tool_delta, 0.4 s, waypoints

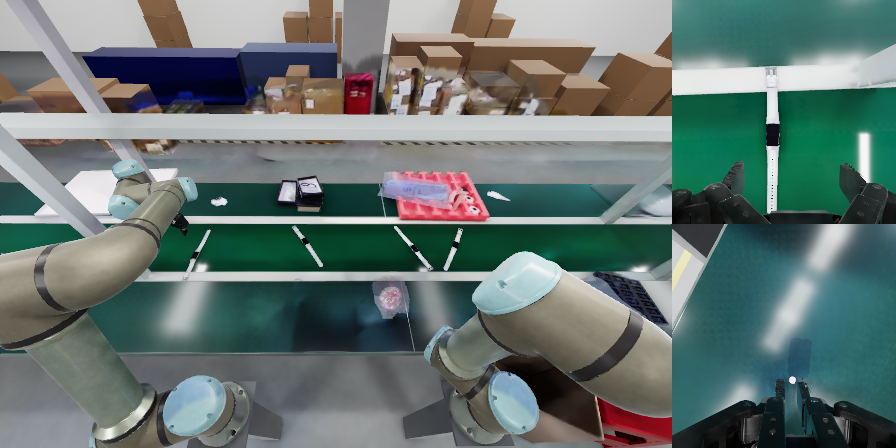R 564 917 382, -1 100 -1, -48 0 88, 14. L -638 784 645, 0 100 0, -100 0 4, 87. Camera 940, 1 75 66, 100 -1 0

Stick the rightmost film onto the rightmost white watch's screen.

R500502510500499509501 L500500500500500500501
